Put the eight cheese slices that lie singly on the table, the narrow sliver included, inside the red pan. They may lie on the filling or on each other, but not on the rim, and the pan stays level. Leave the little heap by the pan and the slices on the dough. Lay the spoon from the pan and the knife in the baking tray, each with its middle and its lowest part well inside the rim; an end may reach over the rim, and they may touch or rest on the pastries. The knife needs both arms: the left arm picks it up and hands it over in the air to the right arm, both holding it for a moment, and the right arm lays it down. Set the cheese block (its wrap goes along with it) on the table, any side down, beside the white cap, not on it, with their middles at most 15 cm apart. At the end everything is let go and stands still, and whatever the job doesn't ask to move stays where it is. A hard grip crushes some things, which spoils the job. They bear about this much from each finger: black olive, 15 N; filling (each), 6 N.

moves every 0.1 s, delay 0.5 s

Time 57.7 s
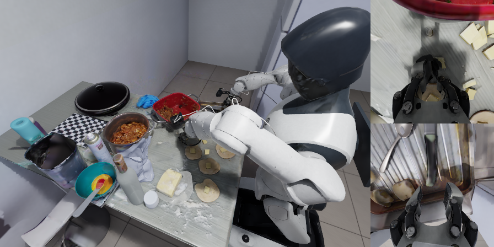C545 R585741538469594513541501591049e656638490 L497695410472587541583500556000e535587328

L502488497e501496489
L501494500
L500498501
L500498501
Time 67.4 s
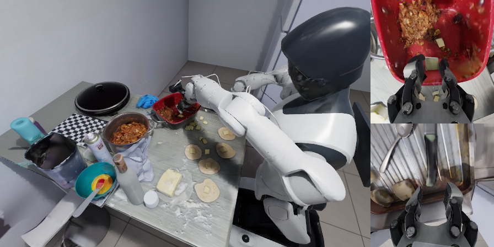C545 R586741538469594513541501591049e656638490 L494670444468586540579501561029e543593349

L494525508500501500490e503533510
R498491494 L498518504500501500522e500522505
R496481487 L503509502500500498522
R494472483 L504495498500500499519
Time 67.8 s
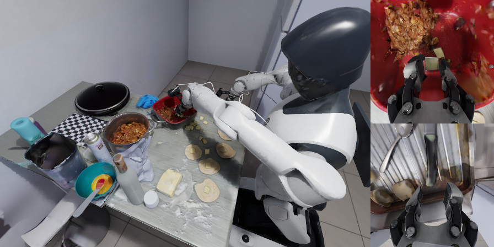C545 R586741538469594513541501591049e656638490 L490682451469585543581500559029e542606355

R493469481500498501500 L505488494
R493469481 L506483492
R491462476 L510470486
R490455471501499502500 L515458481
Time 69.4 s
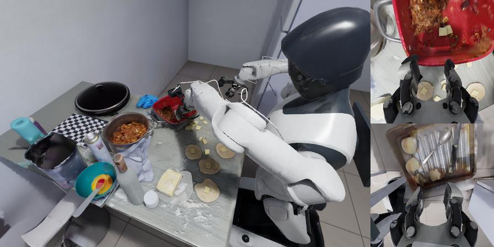C545 R578699510467594513538501593049e671617484 L494664427470585543581499558051e535585328

R492467480 L494501461
R495479488 L497501475
R493480487 L499501475
R492476481 L498499469
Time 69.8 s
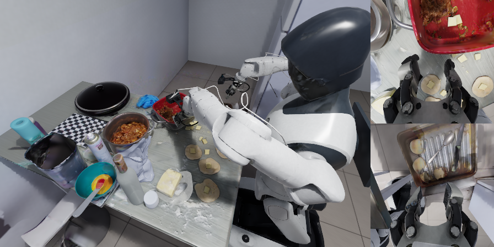C545 R576689503466593512538501593049e673614483 L493664415469585543581500558051e535583317

R488471476500498502500 L496498461
R492481484 L498499475e501502477
R490485483 L500498475499500499500e502503477
R487483476500499501500 L501495470
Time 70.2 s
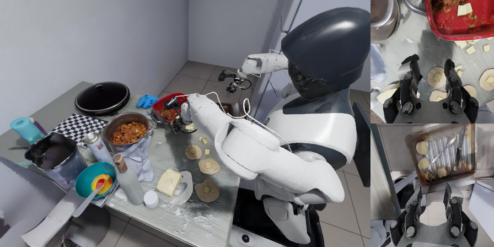C545 R575680497466593513537501593049e673614482 L491664404470585543581499559051e535581307

R483481470500497502500e480514512 L499493464
R489488481e486506507 L499496476
R488494480 L500495476
R485496475500499503500 L502492470
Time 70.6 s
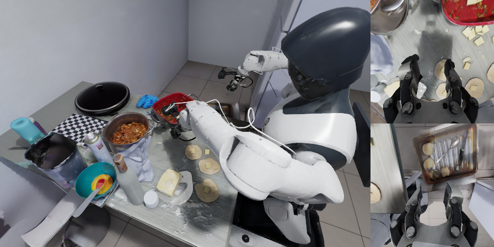C545 R572671490465593513536501593049e671616484 L490663392470585542581500559051e537580297

R486498477498497504500 L500494478
R496499492 L501498493
L502501499
L501502499
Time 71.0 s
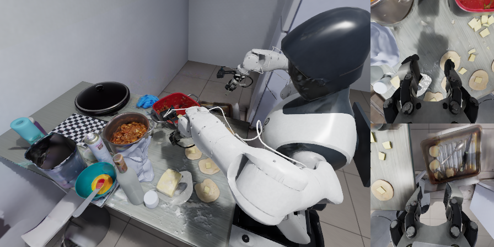C545 R567665482464592513535501594049e665621487 L489660381470586542581499559051e540580286

L501502499
L501502499
L501502499
hold
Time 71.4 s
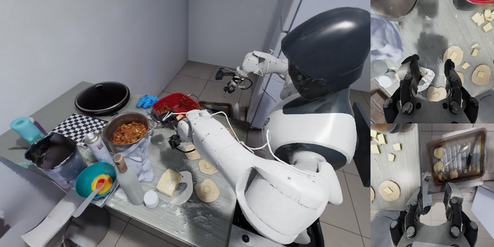C545 R564665475461591511533503594049e659629490 L489658374470586542581499559051e542580280

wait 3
R496503496500496500500 L500496489499500500500
R492506491500492501500 L500491478
R489508487500490501500 L499486471
R487509485500489501500 L500485468
R486510483500488501500 L500484467
R487509484500488501500 L500484468
R487509484499488501500e491505501 L500483467
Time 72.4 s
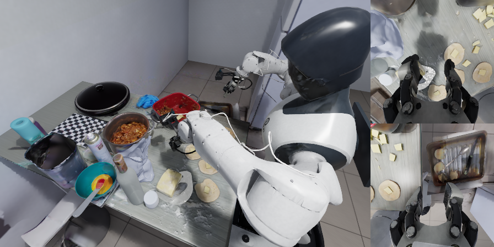C545 R563665475460591510530503596049e658631490 L490657371471586541581500558051e544581278

R487509484499488502500e492503501 L500483467500500500500
R492506491500493501500 L499488480
R492506490500493501500 L498488480
R489509487500489501500 L499487471
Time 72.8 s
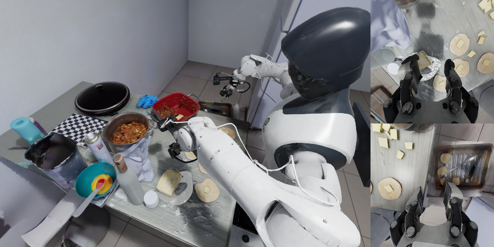C545 R558668469457590504513502599049e654636491 L490652358471587541581500558051e550583267

R487510484499488501500e488503501 L499484467
R492507489499493500500e493497502 L499488480
R492506491500493500500 L498487480
R488507488500489501500 L499486472
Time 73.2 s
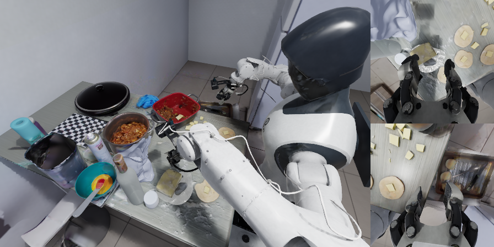C545 R553671464455589497499503600049e650639491 L491647347472587540582500558051e555588258

R486509484500488502500 L498483467
R491506490500493501500 L498488480
R492507490499492500500e493498501 L498488480501499501500
R490509488500489501500e492497501 L500487473
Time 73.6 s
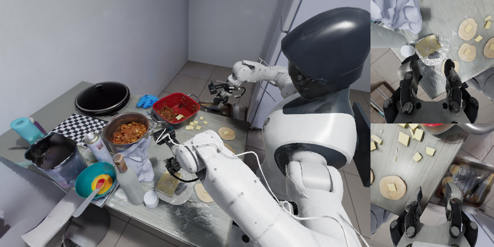C545 R549674459455589491485503599049e646641491 L491643336472587540582500558051e560595251

R490509488500490501500 L499485473
R492507491500493501500 L498488481
R492509492500492501500 L498490485
R492511492500491501500 L498493487500500500500
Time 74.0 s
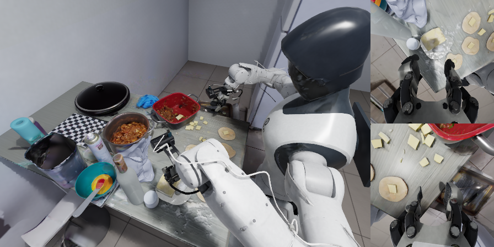C545 R545677454455588484471502596049e642644491 L491639325471587540581500558051e563603246

R493512492499492500500 L498494490e502503499
R495510493499494500500e495497501 L498495492
R496508495499496500500e497494502 L499496493
R498506498500496500500 L499498496
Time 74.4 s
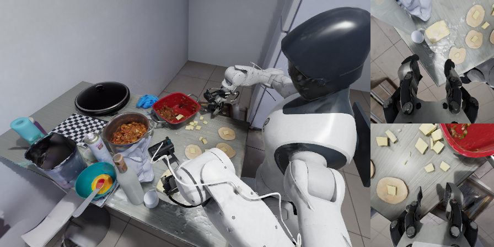C545 R541680450456587479458501591049e638644491 L491635315472587540581500558051e564611244

R498505499500497500500 L499498499
R498505498500497500500 L500498500
R498505498500497500500
R498506498500497500500
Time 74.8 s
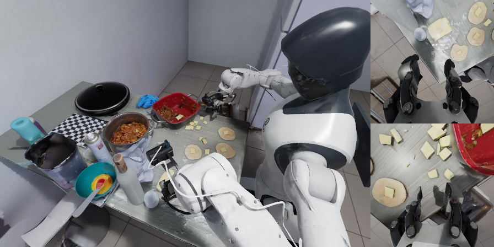C545 R538684447458587474449501586049e635645491 L491633311472588539581500558051e564612243

R498506498
R500504498e500494501
R501502498e501493502 Le504494499
R501501501 Le504494499
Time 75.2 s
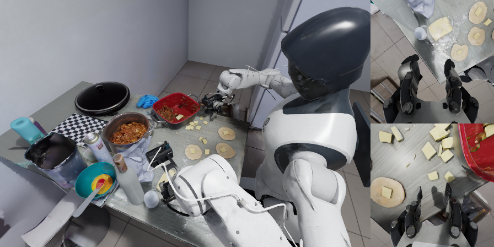C545 R537685446459587472444501583049e635645491 L491633311472587539581500558051e565612243

hold
hold
hold
hold
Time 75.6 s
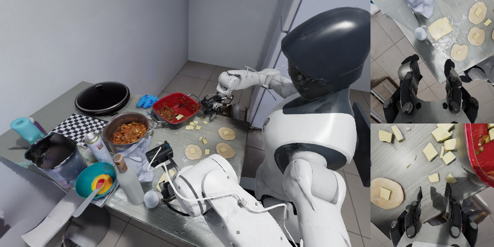C545 R537687446459587471443501582049e634645491 L491633311472587540581500558051e565612243

hold
hold
hold
hold
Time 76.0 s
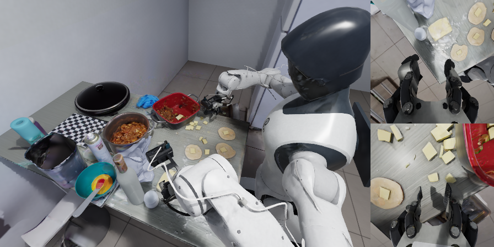C545 R537687446459587471443501582049e634644491 L491633311471587540581500558051e565611243

R497506498502498497492
R495513496504496495492
R491517493503497496493
R491520493502499497500
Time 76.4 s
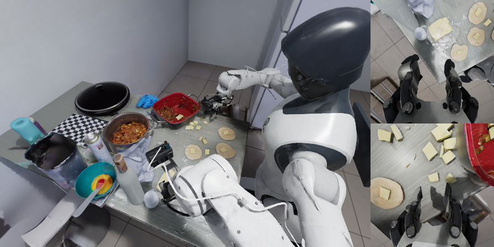C545 R537687446460587471443501582049e634644491 L491633311471587540581500558051e565611243

R494515495
R497510497e495496500
R498504500e498493502
R499502502
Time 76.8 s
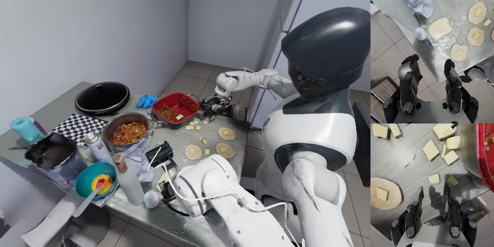C545 R536691445464589473440501580042e630645490 L491633311471587540581500558051e565611243

R499501502500500500460
R499501501500500500460
R499500501500500500473
R499500500500500500477
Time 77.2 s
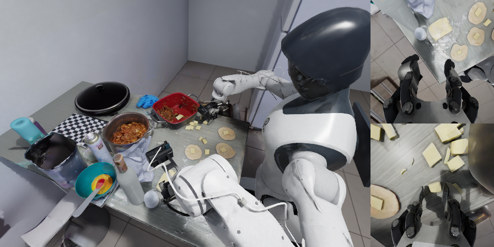C545 R533696443466590473440501580041e626646490 L491633311471587540581500558051e565611243

R502494502500500500477e501490503
R504488504500500500477e504487504
R506480508
R508475508
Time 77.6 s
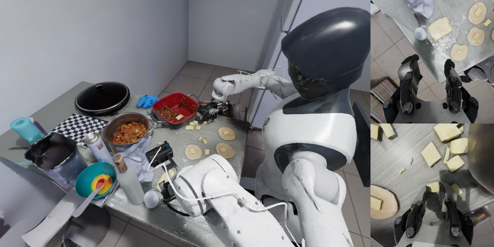C545 R533696443466590473440501580024e626645490 L491633311471587540581500558051e565611243

R507477507
R505481505
R503490503
R500495501
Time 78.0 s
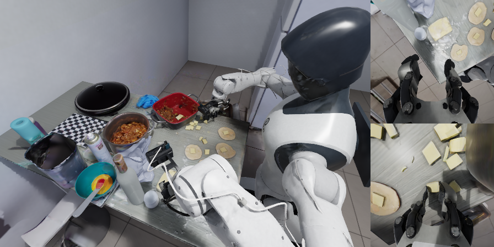C545 R535693444467590473440502580024e627642491 L491633311471587540581500558051e565611243

hold
hold
hold
R500488500501501501490
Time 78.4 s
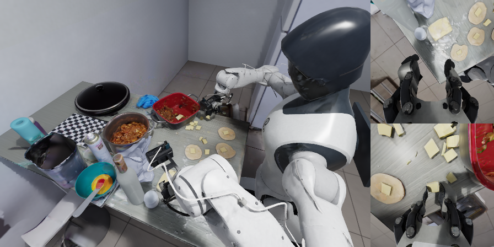C545 R537686446466590473440501580024e630640492 L491633311471587540581500558051e565611243

R499477500502502501490
R491461503505504503490
R485452506507505505490
R476461509506504506490
R470475513505505505490e480481498
R469483514505505503490e480480497
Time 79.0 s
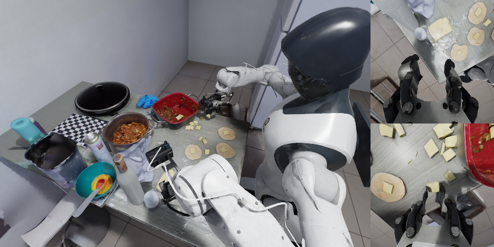C545 R538682446466591475441500581024e629639492 L491633311471587540581500558051e565611243

R468488516505504503490
R466495516504504502490
R466500516504504502490
R479500509502502501490e489487496
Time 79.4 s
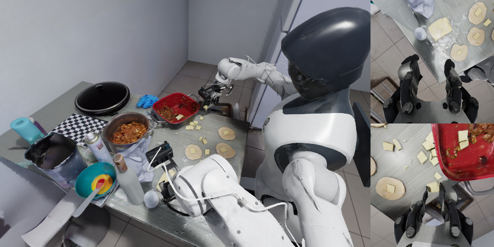C545 R531668449460590484446491584024e623635491 L491633311471587540581500558051e565611243

R479504509502502501490e490486496
R472506515504504502490
R467508515505504502490
R480505508503502501490
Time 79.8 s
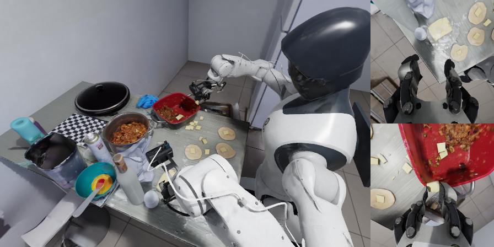C545 R518664455455589493452483586024e614630489 L491633311471587540581500558051e565611243

R484514506502502501490
R480523508503503502490e490500495
R478532508504504502490e487501493
R488519506503503501490
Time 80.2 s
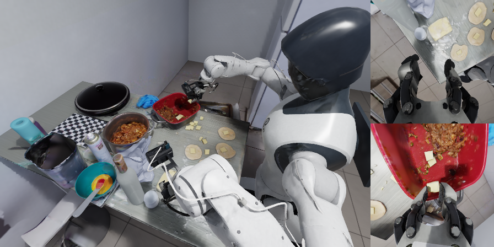C545 R507665460453588498456478587024e609626487 L491633311471587540581500558051e565611243

R490520504503502501490
R486527505503503502490
R486534503503503500490
R488530503
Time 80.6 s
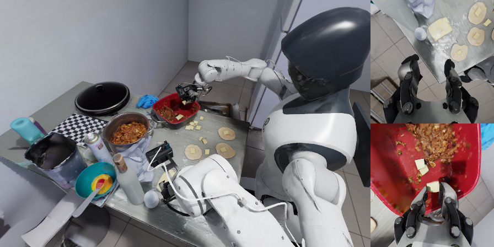C545 R498672463450586504460473588024e603627484 L491633311471587540581500558051e565611243

R488527502
R494517503501501500526
R499508501501501500526
R505492499499501499522
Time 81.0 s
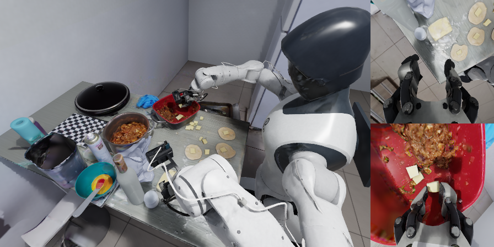C545 R493680465448585510465468588024e600629482 L491633311471587540581500558051e565611243

R510482497499501497506
R516466496498502497500
R520457494497503496500
R522454487497504495500
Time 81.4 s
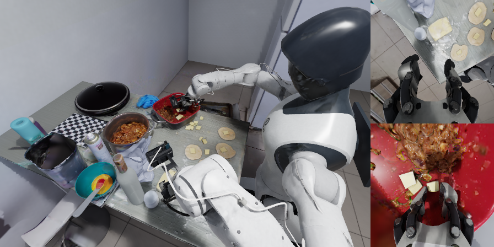C545 R489688466448585512466467588035e597631480 L491633311471587540581500558051e565611243

R522455479497504495500
R516469470497503496500
R510482467497502496500
R510490465498502495500e491479491
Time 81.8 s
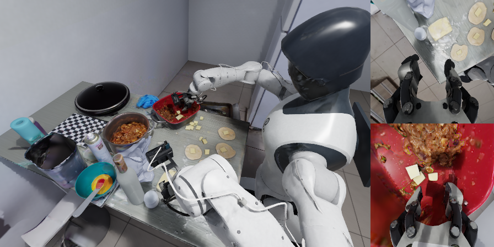C545 R495680464453588511467471590049e598628481 L491633311471587540581500558051e565611243

R508494465498502496500e491477490
R507498467499502497500
R507502466499502497500
R509504465499501496500
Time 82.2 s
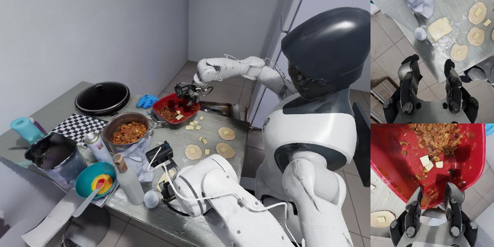C545 R503666455461591509471478593049e598621481 L491633311471587540581500558051e565611243

R510506464498501496500e490485487
R511507466498502496500e491483487
R512509470500502496500
R513512469499502496500
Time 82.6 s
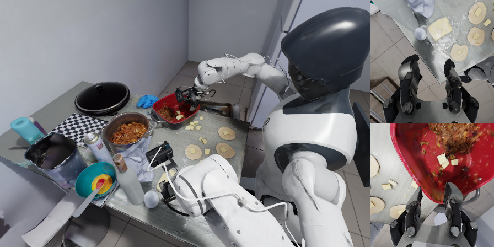C545 R507664441466594507473483595049e593615476 L491633311471587540581500558051e565611243

R514514469498501496500
R515516469498501495500e492491489
R516516469498502495500e493489487
R515515473499502497500
